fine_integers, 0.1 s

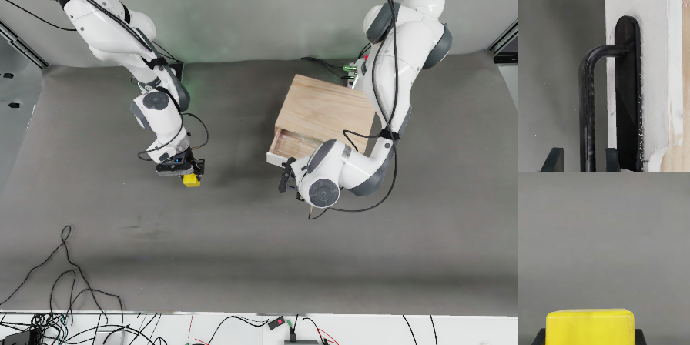R 519 -265 162, 32 1 -95, 1 -100 0, 52. L 529 162 154, -41 0 -91, -86 33 39, 27. Camera 823 27 1040, -34 -4 -94, 0 100 -4
51922,-26474,16184,-30969,-215,-5077,5156,52881,16194,15420,16085,-22681,-3488,2671

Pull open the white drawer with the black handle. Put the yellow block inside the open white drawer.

51818,-25949,16812,-30906,-196,-4898,1173,53737,16414,15515,16084,-22863,-3378,2664
